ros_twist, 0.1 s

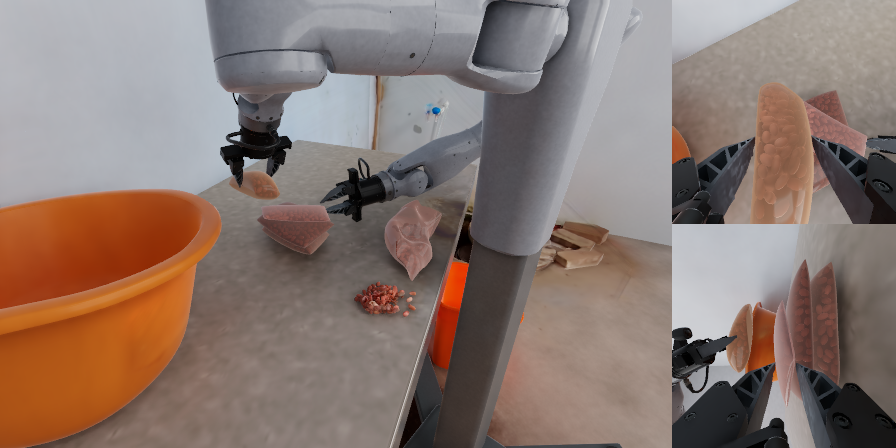R 399 96 80, 30 95 -12, -4 -11 -99, 22. L 443 260 178, 40 -8 -91, -21 -98 0, 61. Camera -205 701 486, 60 -64 -47, -73 -68 0

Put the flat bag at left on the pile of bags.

right_twist: {linear: {x: -0.017, y: -0.047, z: -0.016}, angular: {x: -0.31, y: 0.13, z: 0.00}}
right_gripper: {position: 0.032}
left_twist: {linear: {x: 0.000, y: 0.000, z: 0.000}, angular: {x: 0.00, y: 0.00, z: 0.00}}
left_gripper: {position: 0.022}
